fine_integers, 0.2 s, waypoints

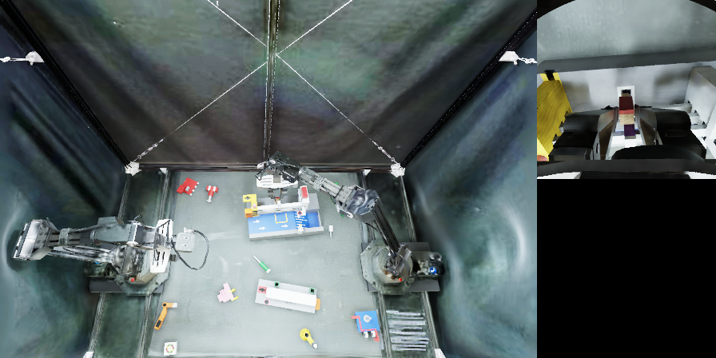R 246 -43 102, -26 -6 -96, 5 -100 5, 15. L 3 283 253, -1 -30 -96, 100 -1 -1, 20. Camera -204 28 1219, 43 -3 -90, -1 -100 3
24646,-4307,10208,30537,661,-4132,1534,283,28292,25277,20667,20582,-3194,2036

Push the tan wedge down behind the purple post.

24674,-4446,9837,30453,646,-4241,0,285,28275,25280,20665,20586,-3190,1937
